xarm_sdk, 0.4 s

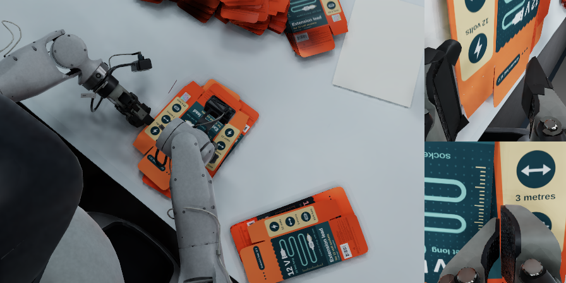R 400 -13 34, 26 1 -97, 3 -100 0, 0. L 365 151 47, 3 -86 -51, 2 -51 86, 35. Camera 194 -196 1210, 19 15 -97, 62 -78 0
right.set_servo_cartesian([400.5, -12.6, 33.9, -179.9, -15.1, 1.7])
right.set_gripper_position(0)
left.set_servo_cartesian([365.4, 151.2, 46.9, 120.5, 0.0, 2.3])
left.set_gripper_position(248)

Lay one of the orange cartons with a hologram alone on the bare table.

right.set_servo_cartesian([394.1, -12.0, 33.5, -179.8, -15.1, 1.6])
left.set_servo_cartesian([370.1, 152.7, 42.7, 120.2, 0.4, -0.2])
left.set_gripper_position(245)
